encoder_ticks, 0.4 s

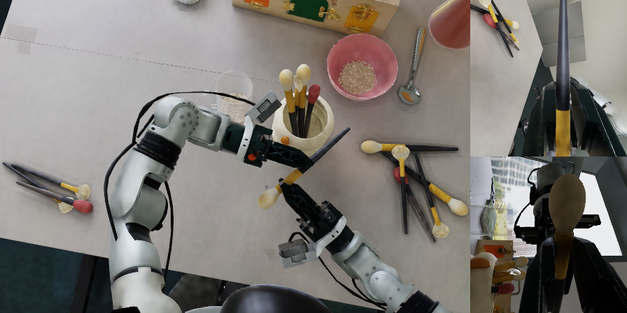R joints -32 -52 58 -19 -57 4 -29, 253 14 161, 47 85 24, -27 -12 96, 13. L joints -66 37 -29 38 -96 79 -35, 297 -5 170, -4 -99 -12, -26 -10 96, 12. Camera 91 54 908, 24 6 -97, 25 -97 0
1687,1461,2713,1829,1404,2096,1720,13,1302,2473,1719,2475,952,2951,1650,12

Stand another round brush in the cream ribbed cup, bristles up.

1684,1459,2711,1828,1405,2094,1727,0,1302,2472,1720,2475,950,2950,1651,39
